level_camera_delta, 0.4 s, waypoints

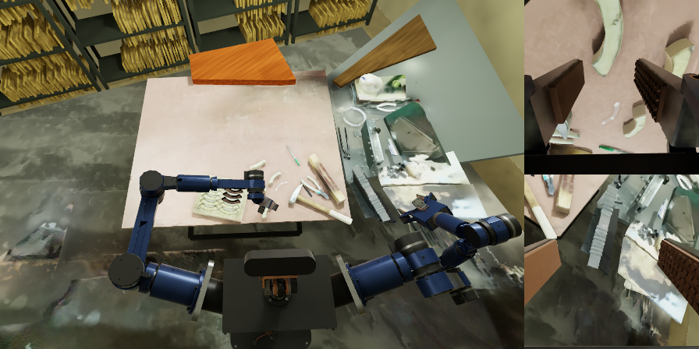R 533 984 388, -2 81 59, 78 -36 52, 74. L 26 1271 501, 16 94 29, -88 0 48, 43. Camera 1332, 0 89 46, 100 0 0

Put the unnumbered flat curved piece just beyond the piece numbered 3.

R500500500 L488494480501497500502
